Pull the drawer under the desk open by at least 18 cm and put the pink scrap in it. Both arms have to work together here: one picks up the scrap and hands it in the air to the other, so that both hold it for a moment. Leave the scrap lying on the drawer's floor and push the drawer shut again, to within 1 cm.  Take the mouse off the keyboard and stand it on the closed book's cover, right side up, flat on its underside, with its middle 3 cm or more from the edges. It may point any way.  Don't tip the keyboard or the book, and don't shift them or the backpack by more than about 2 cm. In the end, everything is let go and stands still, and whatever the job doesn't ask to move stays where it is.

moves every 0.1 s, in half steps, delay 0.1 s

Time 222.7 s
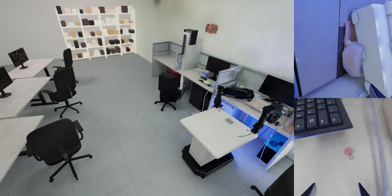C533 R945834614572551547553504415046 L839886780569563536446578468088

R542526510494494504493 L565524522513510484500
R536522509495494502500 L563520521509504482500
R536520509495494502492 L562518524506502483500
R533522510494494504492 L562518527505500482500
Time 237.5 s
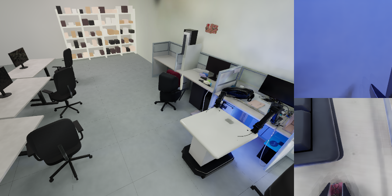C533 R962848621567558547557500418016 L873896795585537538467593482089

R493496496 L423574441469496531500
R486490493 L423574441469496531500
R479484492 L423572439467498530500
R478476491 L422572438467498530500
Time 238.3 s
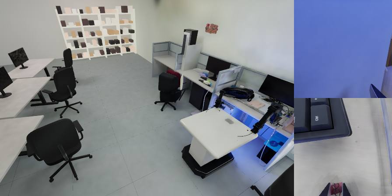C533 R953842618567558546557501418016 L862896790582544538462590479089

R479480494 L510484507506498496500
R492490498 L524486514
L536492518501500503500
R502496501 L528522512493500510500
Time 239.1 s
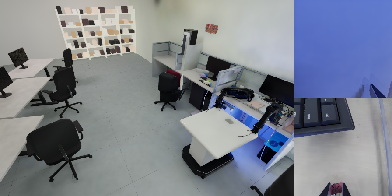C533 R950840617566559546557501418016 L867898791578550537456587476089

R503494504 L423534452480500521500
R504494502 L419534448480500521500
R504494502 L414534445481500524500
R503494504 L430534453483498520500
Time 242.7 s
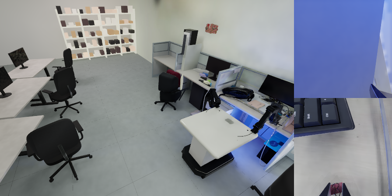C533 R950840617566559546557501418015 L818898767569566530441575469089

R503494504 L492516471486498506500
R504494502 L491516473486498506500
R504496502 L491516473486498506500
R503494504 L491516473485498508500
R503494504 L491516473485496508500
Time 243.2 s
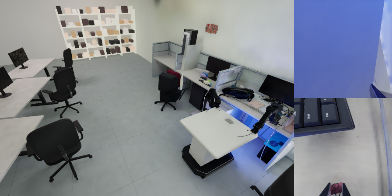C533 R950840617566559546557501418015 L817898767569566530441575469089

R504494502 L492516471486498506500
R504494502 L491516473486498506500
R504494502 L491516473486498506500
R503494504 L491518473486496506500
R503494504 L491516473486496506500
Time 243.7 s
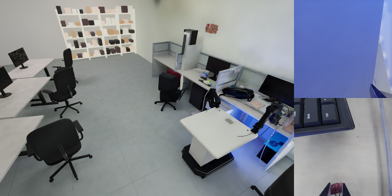C533 R950840617566559546557501418015 L817898767568567530441575469089

R504494502 L491516473486498506500
R504494502 L491516473486498506500
R504494502 L491516473486498506500
R504494502 L493492478489498508500
R503494504 L496468487494498508500
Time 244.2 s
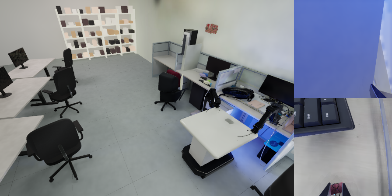C533 R950840617566559546557501418015 L817898766567568529440573468089

R489480512502488496490 L502448496500498504500
R477464524504478497490 L507440508505500503500
R473462527506476496490 L520438497504506502500
R474468525505478498490 L532438480496510503500
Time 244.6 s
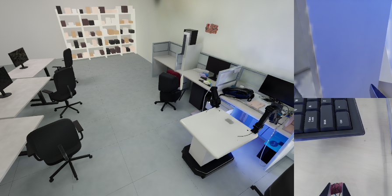C533 R947836620562557553564502423015 L818886768565569532437572471089

R478470522504480497490 L537440472492512503500
R487480516503486499490 L521466477492508503500
R487480516504486497490 L519468476492508503500
R484476519504484497490 L527454473492510503500
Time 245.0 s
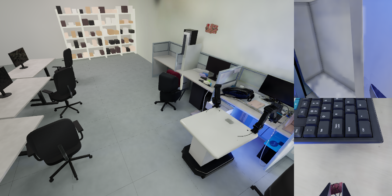C533 R943832622557557560571503430015 L824876766566570527434571476089

R481470524504480496490 L537442472492514503500
R489478517504486497490 L520470474491508504500
R487480521504486497490 L519472471489506504500
R484480528504484497490 L525456472491510504500
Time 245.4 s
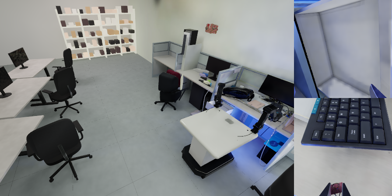C533 R940829625552556565577504436015 L830867763567571522432570480089

R481476533504480496490 L534442472492512503500
R488482523504486496490 L516472472488508505500
R487482525504486496490 L517476471489508504500
R484480532504484496490 L529462470493512501500
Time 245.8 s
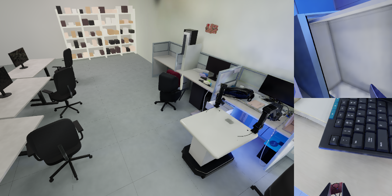C533 R937827629546554570582504443015 L836858760567572516430569484089

R481478537506480496490 L538450470494514499500
R480480539506480496490 L538454465492514498500
R480484544505478498490 L540456460493514496500
R481486542504480497490 L539460464494514495500
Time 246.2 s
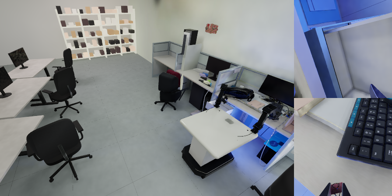C533 R933824636538552577588505453015 L845847754571570509431572491089

R480490544504480497490 L541464463494514490488
R480490548506478496490 L547464456496516487488
R481490546506480496490 L549464457496516482493
R483488547506480496490 L552462459497516479491
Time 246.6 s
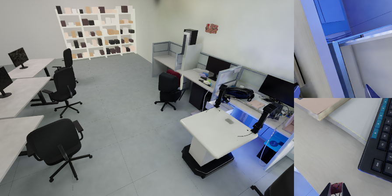C533 R929823644528551581593506464015 L853841747576565501435576497077

R484488550506480496490 L557462455498518477491
R483488547506480496490 L554464456497518476495
R482488549507480495490 L554466456497516476491
R481488551507480495490 L556466452497518476492
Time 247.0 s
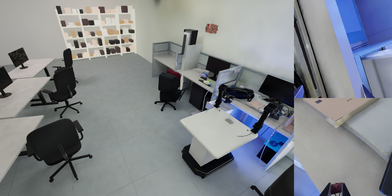C533 R925823652519549585597506475015 L864835739584553492447585503064

R482490549506480496490 L554466456498516477500
R483488547506480496490 L553464457498516477491
R482488549506478496490 L556460456499518475491
R481490546506480496490 L555462458499516475500
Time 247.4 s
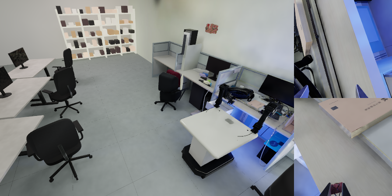C533 R922822661509547588599505487015 L874829730589541483459591508053

R478492547506480496490 L556462456499518475491
R477492549506480496490 L557460455499518475492
R480490548508480497490 L553460457499518475500
R481490546508480497490 L551462456499518475491
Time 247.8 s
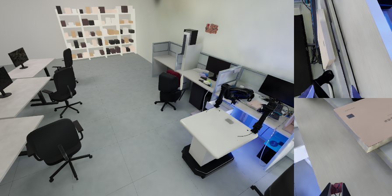C533 R918821669499545589600505499015 L884823722592528472474596511045

R480490548506478496490 L555462454499518475491
R478488547506478496490 L552464455499516475495
R477492545505480498490 L551472452499514479500
R476494544505480498490 L552480450501510485500
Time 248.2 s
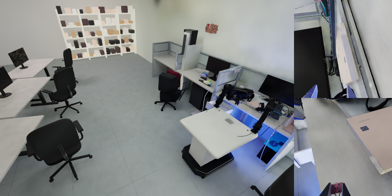C533 R915820677489543590599503511015 L895818713591515463489599512036

R478494543505480498490 L550486454501506489500
R486494529504486500490 L531492475499502493500
R485494526504486500490 L523496480
R484494532504486500490 L527498478
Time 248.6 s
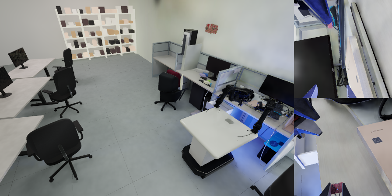C533 R912820683481542589598503520015 L901817706591511460494599513036

R481494533504484500490 L526500475
R484494528504486500490 L522502482
R487494521504490500490 L518502487
R491494513504494500490 L514500489
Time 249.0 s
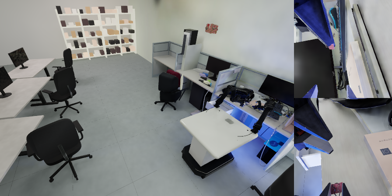C533 R909820688475541588596503527015 L906818701591510460494599513036

R495494506 L512500490
R497494505 L513500488
R497494505 L513502488
R497494505 L513502491
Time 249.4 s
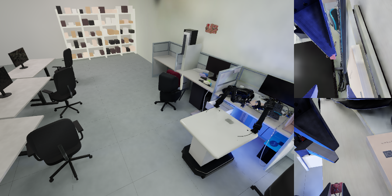C533 R909820689474541588596503527015 L908818699591510460495599513036

R497494505 L509502496
R498494504 L504500500
R498494504
R499496502
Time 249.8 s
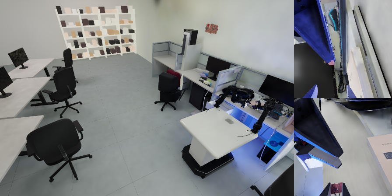C533 R909820689473540588596502528015 L908818699591510460494599513036

R501496503
hold
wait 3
L503500490
L505502480
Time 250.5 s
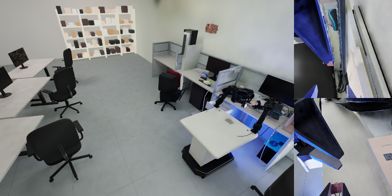C533 R909819689473539588596502528015 L909818698591510460494599513036

L504502484
L504502488
L506502488
L505504485
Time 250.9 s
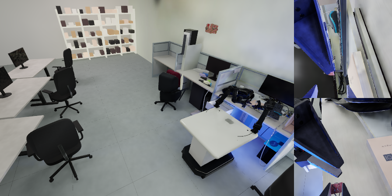C533 R909819689473539588596502528015 L910818695591510460495599513036

L503504486
L505502487
L505502485
L503502490
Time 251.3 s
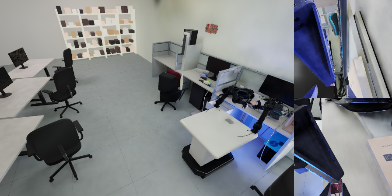C533 R909819689473539588596502528015 L911818692591510460495599513036

L500502496
hold
hold
hold
L501502498500500500483
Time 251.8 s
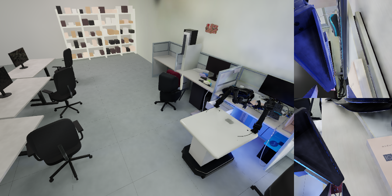C533 R909819689473539588596502528015 L911818692591510460494599513036

L500502500500500500483
L500500500500500500491
hold
hold
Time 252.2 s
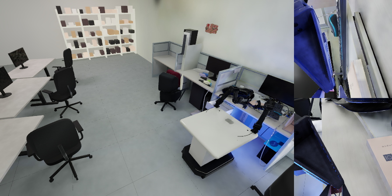C533 R909819689473539588596502528015 L911819692591511460494599513019

hold
L500500500500500500490
L500500500500500500490
hold
hold
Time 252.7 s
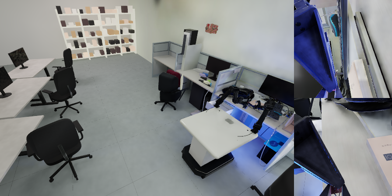C533 R909820689473539588596502528015 L911818692591510460495599513012

hold
hold
L500502500502500501489
L500502500502500501489
L500502500502500501490
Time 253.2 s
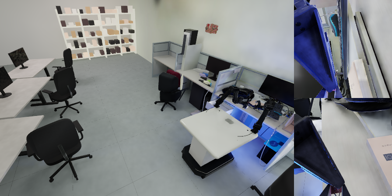C533 R909820689473539588596502528015 L911818692591510460494599513011

hold
hold
hold
hold
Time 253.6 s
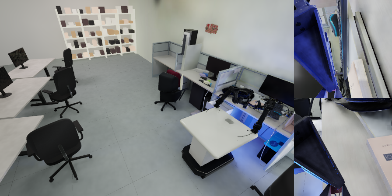C533 R909820689473539588596502528015 L911818692591511460494599513011

hold
hold
L500502500500500500514
L500502500500500500506
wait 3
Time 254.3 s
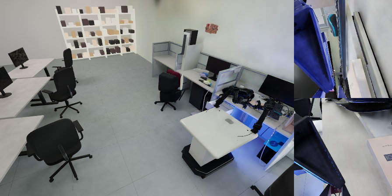C533 R909820689473539588596502529015 L911819692591511460494599514018

hold
hold
L499498502
L498496504
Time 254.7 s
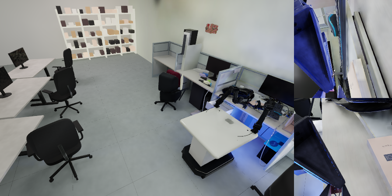C533 R909820689473539588596502529015 L911819692591511460494599514017

L498498504
hold
hold
L498496499
L498496499
L498496499
L498496499
L498496499
L499496497
hold
L501496498
hold
L501496498
L499496497
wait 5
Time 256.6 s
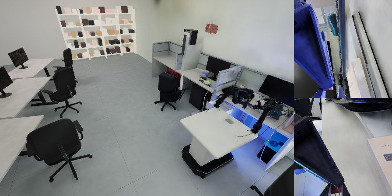C533 R909820689473539588596502528015 L911819692591511460494599513017

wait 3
L501500503
L502498505
L503498504
hold
